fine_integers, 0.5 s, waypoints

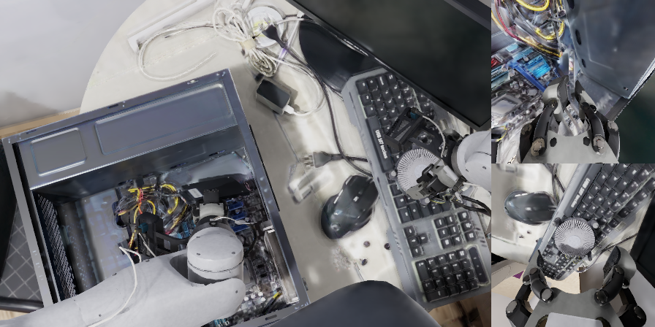R 298 -364 110, 21 12 -97, 43 -90 -2, 115. L 412 7 125, 56 -17 -81, 74 -34 58, 7. Camera 204 38 1277, 20 -10 -97, -43 -90 0
29832,-36386,11009,-29765,-6663,-3498,11510,41154,685,12484,21842,14331,5372,733

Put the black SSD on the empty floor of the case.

34792,-29269,22280,-28657,-7811,-5114,9468,38209,8402,17312,26741,8787,2300,0
